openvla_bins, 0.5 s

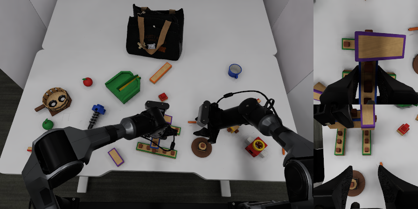R 151 80 788, -56 28 78, 20 -87 46, 50. L 1 105 806, 4 28 96, 99 15 -9, 31. Camera 848, 0 -45 -90

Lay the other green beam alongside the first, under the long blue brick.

128 128 128 128 128 128 126 129 133 137 128 127 129 0
